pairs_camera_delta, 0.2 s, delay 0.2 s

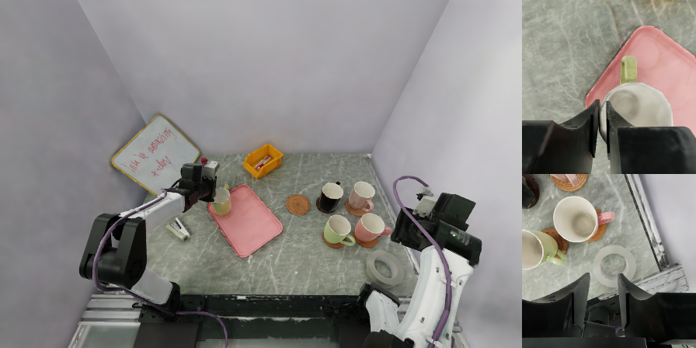R 426 192 639, 26 10 96, 91 30 -28, 38. L -200 79 882, 23 -11 97, 95 21 -21, 9. Camera 816, -1 -66 -75

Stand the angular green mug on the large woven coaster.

R: position x=+0 y=+0 z=+0 grip=-1 | L: position x=+2 y=-24 z=-26 rotation rx=-0.2 ry=+0.0 rz=+0.5 grip=-9
